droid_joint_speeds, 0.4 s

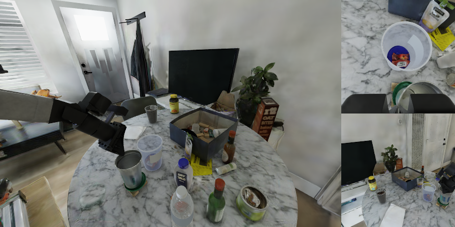R joints 12 94 62 -24 12 2, 375 43 160, 58 -9 -81, 6 -99 15, 3. Camera 224 -354 511, 67 59 -45, 64 -77 -5

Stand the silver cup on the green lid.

[0.00, -0.01, -0.01, 0.01, 0.00, 0.00, 1.00]
